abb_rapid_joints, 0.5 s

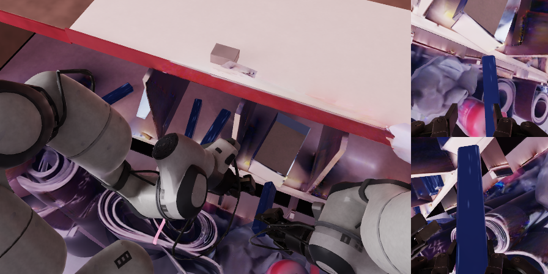R joints 18 9 5 -160 123 140 -64, 330 -11 141, 25 68 -69, -45 -55 -71, 41. L joints 66 36 -71 -164 -6 189 -8, 394 62 159, 20 -53 -82, 21 -80 57, 49. Camera 43 58 1047, 48 16 -86, 33 -95 0
T_ROB_R: MoveAbsJ [18.0,8.9,4.6,-160.3,122.5,140.1,-64.2], vmax, fine, tool0;
T_ROB_R: g_MoveTo 40.6;
T_ROB_L: MoveAbsJ [65.7,35.8,-71.4,-163.9,-6.3,188.7,-7.5], vmax, fine, tool0;
T_ROB_L: g_MoveTo 49.4;

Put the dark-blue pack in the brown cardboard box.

T_ROB_R: MoveAbsJ [19.8,12.8,5.5,-158.5,132.1,135.1,-73.9], vmax, fine, tool0;
T_ROB_R: g_MoveTo 1.0;
T_ROB_L: MoveAbsJ [65.6,35.0,-71.7,-163.7,-6.2,188.1,-8.1], vmax, fine, tool0;
T_ROB_L: g_MoveTo 49.7;
